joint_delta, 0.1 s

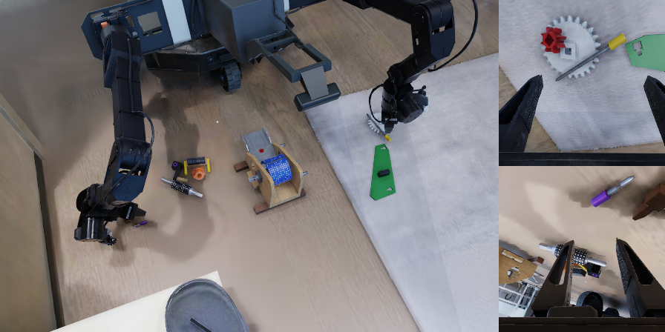R joints -35 111 -66 -8 61 21, 233 -451 64, -5 48 -88, -72 -62 -30, 40. L joints 2 89 -44 -22 16 -57, 257 390 120, -7 31 -95, 83 -52 -23, 92. Camera 806 -337 1129, -47 20 -86, 39 92 0

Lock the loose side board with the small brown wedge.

R465528451534470642501 L508497504502497502501
